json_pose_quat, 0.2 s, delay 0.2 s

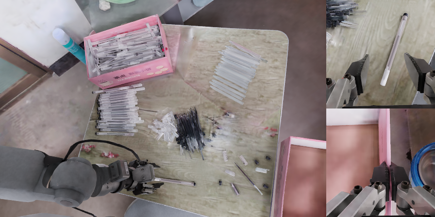R 132 -499 41, 65 -9 -75, -15 -99 0, 6. L 160 29 78, 8 -38 -92, -95 -31 4, 46. Camera 160 -185 863, 25 26 -93, 7 -97 -25
{"right": {"position": [0.132, -0.499, 0.041], "rotation": [0.024, 0.933, -0.070, 0.352], "gripper": 0.006}, "left": {"position": [0.160, 0.029, 0.078], "rotation": [0.132, 0.796, -0.572, 0.148], "gripper": 0.046}}

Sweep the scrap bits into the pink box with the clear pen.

{"right": {"position": [0.133, -0.502, -0.067], "rotation": [0.026, 0.933, -0.069, 0.352], "gripper": 0.000}, "left": {"position": [0.145, 0.017, 0.064], "rotation": [0.085, 0.700, -0.704, 0.080], "gripper": 0.035}}
